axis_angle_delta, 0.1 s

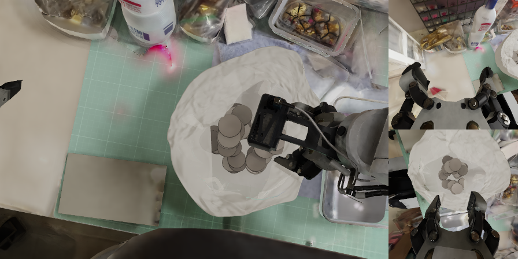R 356 -86 119, 8 50 -86, 99 -14 1, 67. L 360 351 233, 80 -20 -56, -25 -97 0, 120. Camera 184 22 1030, 17 3 -98, 19 -98 0

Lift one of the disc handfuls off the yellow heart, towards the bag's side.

right position: -0.2 0.4 -0.3; rotation: -0.46 0.08 0.88 2.3; gripper: 6.6
